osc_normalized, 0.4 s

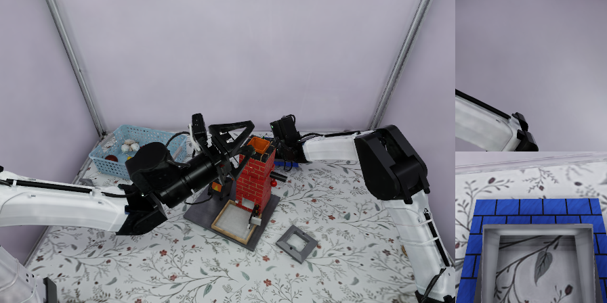R 567 -165 70, 81 -7 -58, -9 -100 -1, 91. L 234 -14 360, 50 -82 29, -38 9 92, 90. Camera -184 17 678, 77 1 -64, 1 -100 -1

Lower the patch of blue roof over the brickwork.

[-0.001, -0.003, -0.004, -0.004, -0.004, -0.003, -0.96, 0.001, -0.002, -0.013, 0.012, -0.002, -0.002, -0.96]
